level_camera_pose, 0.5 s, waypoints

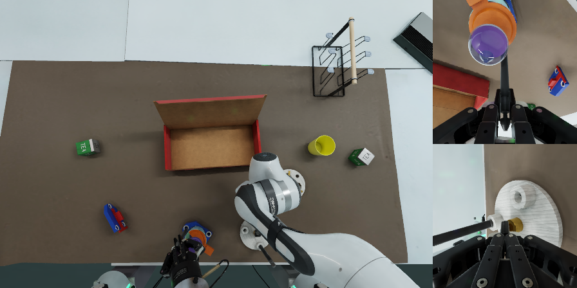R 176 848 -213, 4 61 -79, -3 79 61, 0. L -96 690 -192, -28 87 41, -83 0 -56, 13. Camera 882, 2 99 15, 100 -2 0
R544712197504561421497579561000 L476672202472587541417500444013

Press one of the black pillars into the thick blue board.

R545714197505561421497579561000 L476675202472586542417500444000
